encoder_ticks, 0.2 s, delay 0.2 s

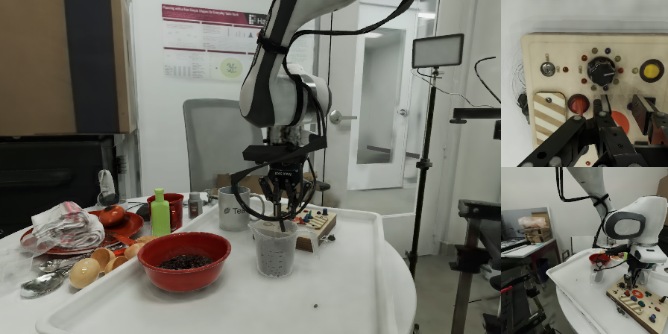R joints 9 53 -28 -108 44 149 46, 552 -211 55, -2 1 -100, 100 -8 -2, 25. Camera 341 487 307, 39 -90 -18, -92 -40 1
2145,2656,1734,825,2551,3741,2571,25

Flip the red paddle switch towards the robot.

2138,2645,1739,811,2559,3757,2557,24
